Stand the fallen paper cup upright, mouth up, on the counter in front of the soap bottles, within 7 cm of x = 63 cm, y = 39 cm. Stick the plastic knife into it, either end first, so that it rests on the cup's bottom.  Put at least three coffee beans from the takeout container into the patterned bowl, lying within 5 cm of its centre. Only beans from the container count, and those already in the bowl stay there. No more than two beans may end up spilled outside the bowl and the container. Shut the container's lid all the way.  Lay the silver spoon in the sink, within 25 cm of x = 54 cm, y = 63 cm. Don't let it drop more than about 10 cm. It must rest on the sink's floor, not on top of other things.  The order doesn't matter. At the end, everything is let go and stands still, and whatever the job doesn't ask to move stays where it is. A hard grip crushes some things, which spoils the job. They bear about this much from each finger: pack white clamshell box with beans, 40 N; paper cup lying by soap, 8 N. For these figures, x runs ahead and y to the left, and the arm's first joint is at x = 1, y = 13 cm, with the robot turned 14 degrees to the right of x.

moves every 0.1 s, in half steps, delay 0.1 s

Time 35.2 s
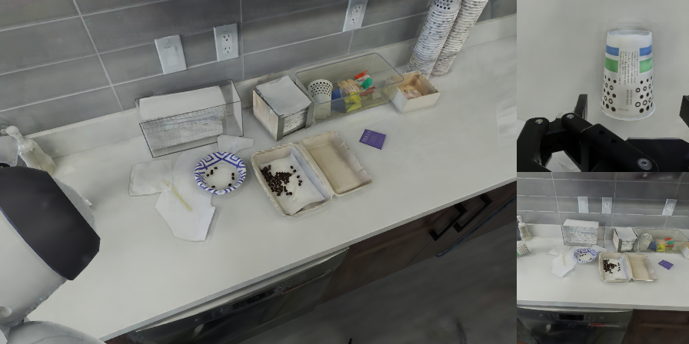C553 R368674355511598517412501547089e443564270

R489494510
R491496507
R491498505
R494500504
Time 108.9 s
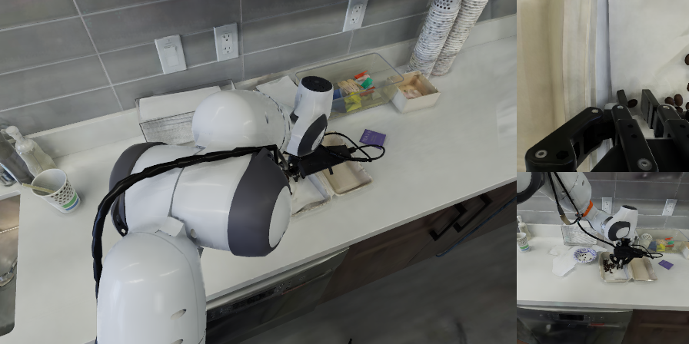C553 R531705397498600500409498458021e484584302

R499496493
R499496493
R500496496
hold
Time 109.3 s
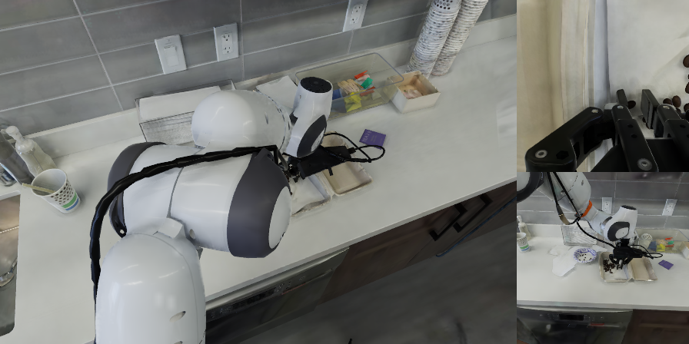C553 R531705396499600500409499458021e484583302

hold
hold
hold
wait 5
R500500500498500499479
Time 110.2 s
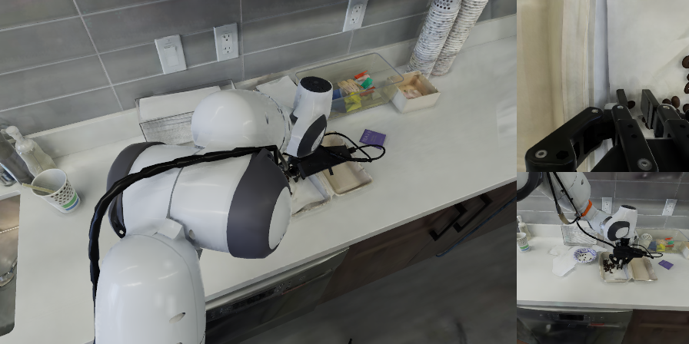C553 R531705396499600500409499458021e484583302

R500500500498500499479
R500500500499502502482
R499500502499502502491
R499500502499502502491
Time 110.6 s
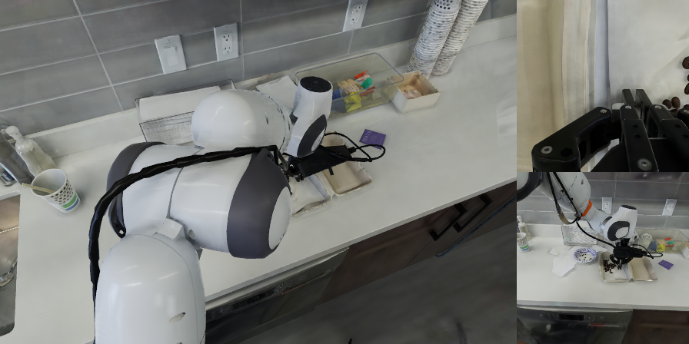C553 R532705396499600500410499457010e484583302

R499500502499500502491
hold
hold
hold
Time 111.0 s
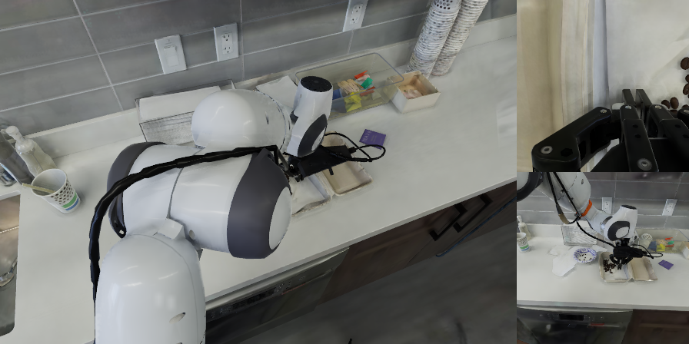C553 R531705395499600499409499458010e484583302

hold
R495482502
R490460502
R453430504
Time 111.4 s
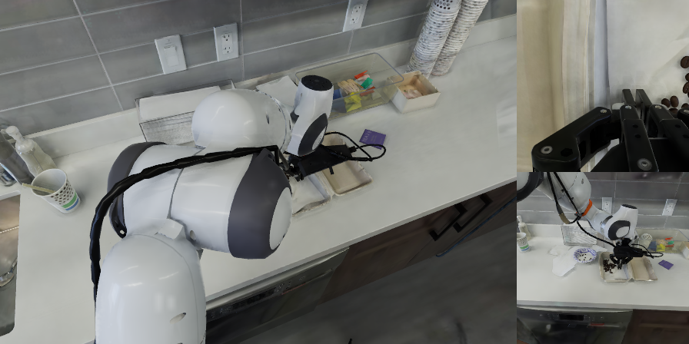C553 R531704396498600499409498458010e484582301

R418408504
R395418501
R387438495
R393462486
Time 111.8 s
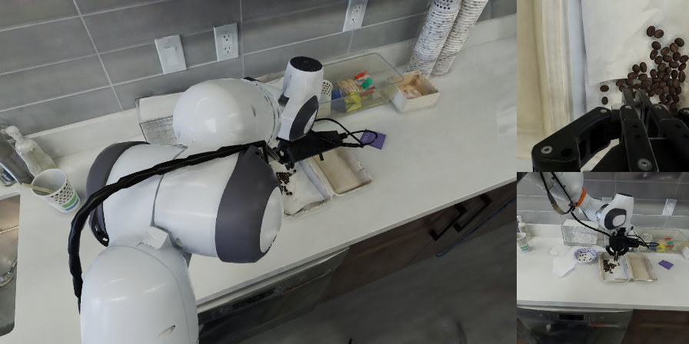C553 R521693399497600500410497458010e480578298

R426484479
R431498479
R430504481
R418504484
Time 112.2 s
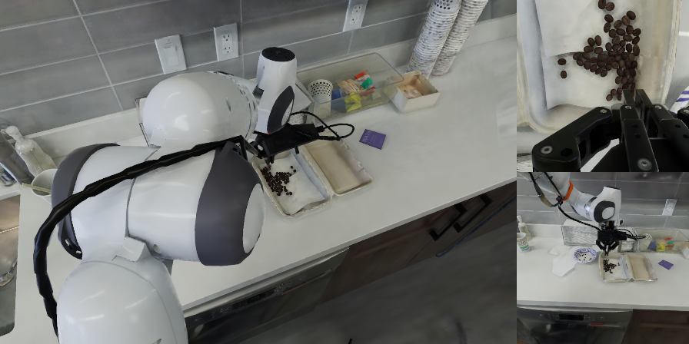C553 R507689399497600499410497457010e476574295

R431502488
R428500491
R425500492502502494491
R416502492504502495491
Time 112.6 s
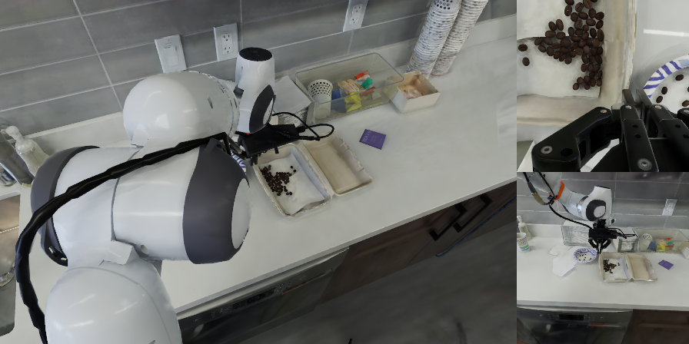C553 R495690399496600498410496458010e472573294

R438502493504500495491
R435512494504500495491
R437520495504500495491
R445524496504500495491
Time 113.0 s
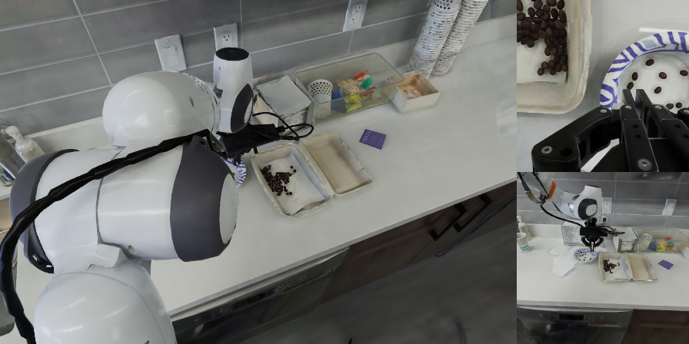C553 R484690399497600498409496458010e469573293

R451536497504500495491
R466542498504500495491
R478548499504500495491
R488544502504500495491
